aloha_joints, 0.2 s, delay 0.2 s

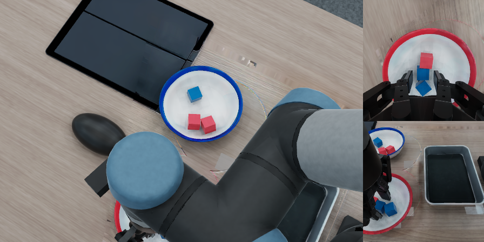R joints -187 -93 148 -145 -90 7, 318 95 32, -1 -1 -100, -25 -97 1, 36. Camera 220 190 765, 19 -32 -93, -86 -51 0
[-3.264, -1.615, 2.576, -2.528, -1.574, 0.128, 0.42]

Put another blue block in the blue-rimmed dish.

[-3.264, -1.627, 2.572, -2.512, -1.574, 0.128, 0.00]
